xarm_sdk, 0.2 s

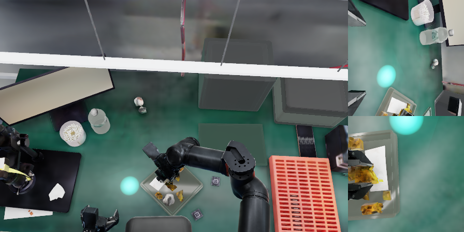R 387 -12 51, 5 4 -100, 65 -76 0, 30. L 249 234 103, 79 -12 -61, -15 -99 0, 107. Camera 64 -28 1383, 42 -2 -91, 0 -100 2
right.set_servo_cartesian([387.4, -12.3, 51.3, 180.0, -3.6, 40.5])
right.set_gripper_position(240)
left.set_servo_cartesian([249.3, 234.2, 103.0, -179.9, -52.6, -8.7])
left.set_gripper_position(850)

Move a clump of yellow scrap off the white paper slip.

right.set_servo_cartesian([381.1, -42.0, 64.4, 180.1, -3.7, 32.3])
right.set_gripper_position(4)
